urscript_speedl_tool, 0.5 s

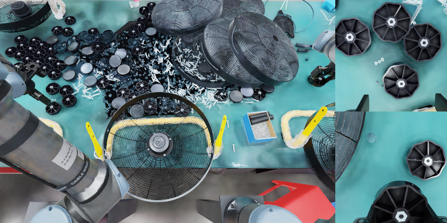R 764 739 518, 0 100 1, 100 0 -10, 65. L -584 735 399, 0 100 0, 86 0 -51, 87. Camera 819, 0 91 42, 100 0 0

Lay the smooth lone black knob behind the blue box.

speedl(in_tool([0.000, -0.001, -0.002, 0.00, 0.00, 0.00]), a=5) # right
rq_move(180) # right
speedl(in_tool([0.001, 0.001, -0.001, 0.00, 0.00, 0.00]), a=5) # left
rq_move(1) # left
